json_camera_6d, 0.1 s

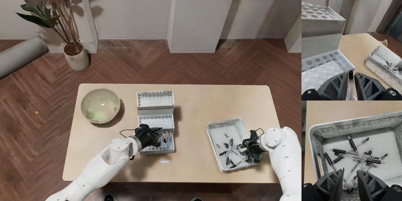R 446 246 1211, -28 37 89, 4 -92 39, 20. L 44 144 1176, 70 -28 66, 71 38 -59, 9. Camera 1300, 0 -50 -87
{"right": {"position": [0.446, 0.246, 1.211], "rotation": [-0.959, -0.142, -0.247, 0.035, -0.920, 0.391], "gripper": 0.020}, "left": {"position": [0.044, 0.144, 1.176], "rotation": [0.083, -0.883, -0.462, 0.713, 0.376, -0.592], "gripper": 0.009}}

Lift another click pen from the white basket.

{"right": {"position": [0.454, 0.253, 1.218], "rotation": [-0.975, -0.013, -0.220, -0.087, -0.896, 0.436], "gripper": 0.021}, "left": {"position": [0.032, 0.146, 1.178], "rotation": [0.148, -0.855, -0.497, 0.720, 0.437, -0.538], "gripper": 0.000}}
